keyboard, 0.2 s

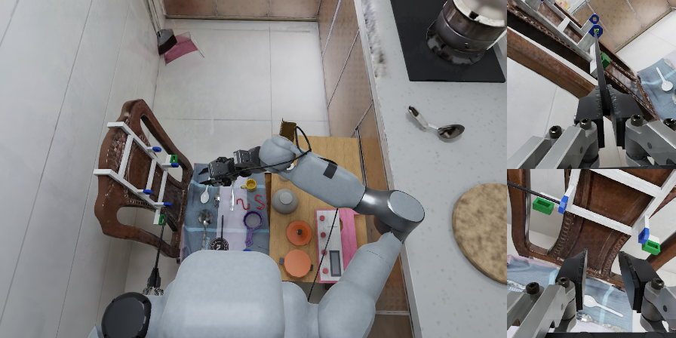R -162 970 398, -77 64 4, -17 -26 95, 30. L -303 1063 120, -6 17 98, 82 57 -5, 6. Camera 1420, 1 91 41, 100 -1 0

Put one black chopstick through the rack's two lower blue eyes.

L> d1 w15 x6
